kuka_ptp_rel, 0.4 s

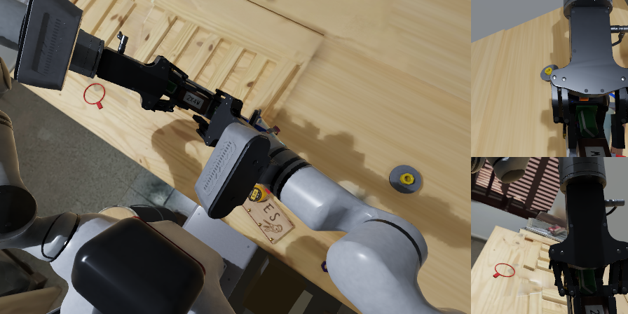R joints 81 38 -142 -110 -24 -22 111, 319 69 376, 21 87 -44, 92 -2 40, 42. L joints -48 -54 66 100 66 97 -141, 319 118 381, 30 -66 -69, -91 2 -41, 30. Camera 228 -95 763, 11 19 -97, 54 -84 -10

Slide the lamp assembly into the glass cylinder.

R: PTP_REL {A1 2.37, A2 2.01, A3 -2.50, A4 0.38, A5 -1.22, A6 2.20, A7 1.10}
R: GRIP(42.5)
L: GRIP(0.0)
